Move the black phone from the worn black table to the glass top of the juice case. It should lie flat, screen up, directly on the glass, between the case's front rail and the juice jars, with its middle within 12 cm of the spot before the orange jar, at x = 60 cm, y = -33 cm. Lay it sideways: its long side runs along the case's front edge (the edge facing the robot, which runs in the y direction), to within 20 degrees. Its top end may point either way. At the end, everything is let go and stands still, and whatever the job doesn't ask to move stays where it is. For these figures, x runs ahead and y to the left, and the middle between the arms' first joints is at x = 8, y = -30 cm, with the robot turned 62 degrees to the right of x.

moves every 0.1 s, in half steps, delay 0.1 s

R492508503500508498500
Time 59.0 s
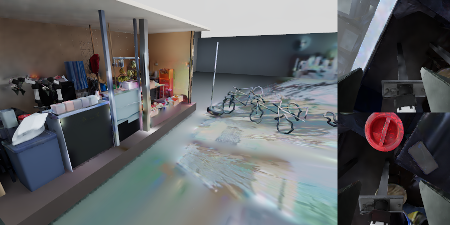C521 R000678903496589454400498504087 L020680896501590456400504506087

R485514508503518494500
R472526515505534491500
R459532519504548486500
R451538525504560482500
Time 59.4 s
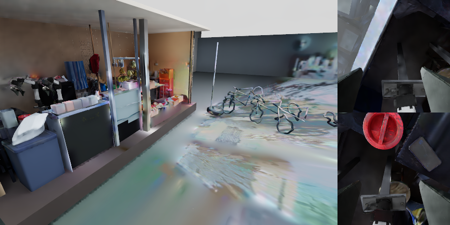C521 R000682903496591458401501512087 L020680896501590456400504506087

R448540528504568482500
R448540530504572480500
R450542530504574480500
R448544528504576480500
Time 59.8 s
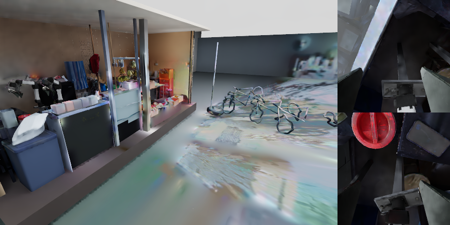C521 R000692908491594467413509548087 L020680896501590456400504506087

R451546527504576482500
R451548525504576482500
R451552525506576481500
R451556523506576481500
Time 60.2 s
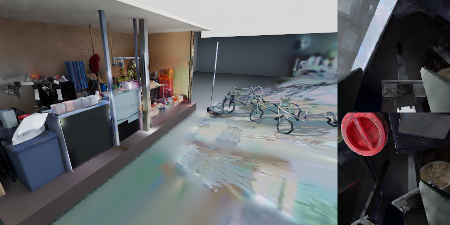C521 R000699912489596473434513574087 L020680896501590456400504506087

R451562521508576479500
R454566519510576479500
R454566519510576479500
R456568517510576479500
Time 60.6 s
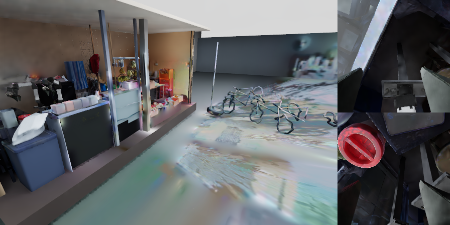C521 R000709915491598482467514593087 L020680896501590456400504506087

R456568519510576479500
R460570517510578479500
R462572516510578481500
R464574514510578481500
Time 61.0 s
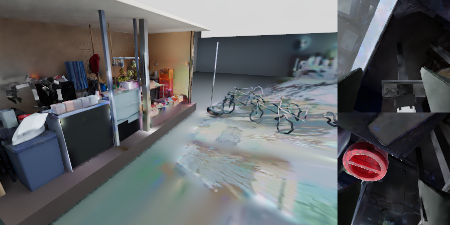C521 R000720917497599490505510599087 L020680896501590456400504506087

R466576514512578479500
R470578515512578479500
R474580513512578479500
R479578510510576479500
